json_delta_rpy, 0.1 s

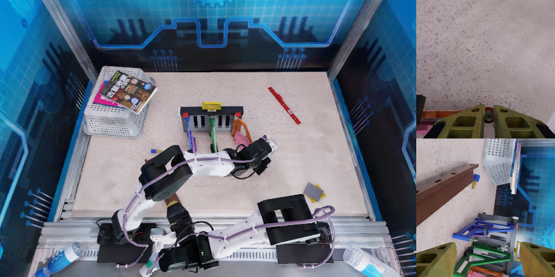R 61 128 129, 87 41 -27, 23 14 96, 50. L 274 -195 66, 45 -56 -70, -77 -63 0, 6. Camera -151 12 970, 49 1 -87, 0 -100 -1

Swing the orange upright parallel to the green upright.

{"right": {"grip": 0.55}, "left": {"position": {"x": 0.1, "y": 0.1, "z": 0.4}, "grip": 0.04}}
